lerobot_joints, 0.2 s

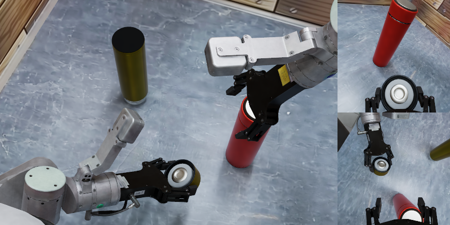R joints 124 42 -126 -88 54 2 72, 415 -139 295, -12 44 -89, 91 41 8, 70. L joints 1 25 38 -126 -52 43 17, 335 -65 135, 52 -72 -46, -61 -69 39, 68. Camera 85 -114 865, 46 13 -88, 28 -96 1
{"right_j1.pos": 124.4, "right_j2.pos": 42.2, "right_j3.pos": -125.8, "right_j4.pos": -87.6, "right_j5.pos": 53.6, "right_j6.pos": 1.9, "right_j7.pos": 72.1, "right_grip.pos": 99, "left_j1.pos": 1.3, "left_j2.pos": 24.7, "left_j3.pos": 37.8, "left_j4.pos": -126.2, "left_j5.pos": -52.0, "left_j6.pos": 43.2, "left_j7.pos": 17.4, "left_grip.pos": 97}

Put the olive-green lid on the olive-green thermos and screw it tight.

{"right_j1.pos": 121.4, "right_j2.pos": 47.0, "right_j3.pos": -125.7, "right_j4.pos": -90.8, "right_j5.pos": 57.3, "right_j6.pos": -4.2, "right_j7.pos": 67.8, "right_grip.pos": 100, "left_j1.pos": 5.4, "left_j2.pos": 27.3, "left_j3.pos": 31.9, "left_j4.pos": -128.0, "left_j5.pos": -56.7, "left_j6.pos": 37.3, "left_j7.pos": 11.3, "left_grip.pos": 38}
